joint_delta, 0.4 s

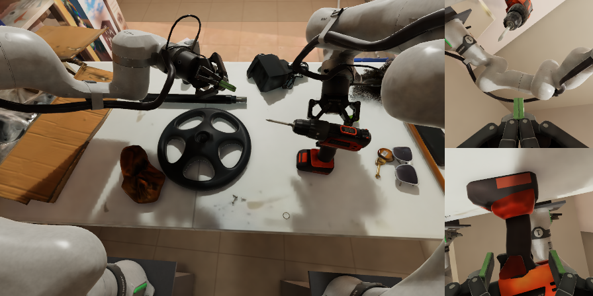R joints 0 49 0 -78 6 63 15, 449 -279 124, -89 9 -44, -16 -98 13, 77. L joints -130 -60 114 -105 -32 97 -22, 476 26 285, -54 -84 3, 68 -42 60, 0. Camera 73 3 699, 48 7 -88, 6 -100 -4

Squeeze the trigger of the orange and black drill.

R501504500508501495504501 L500500500500500500500499
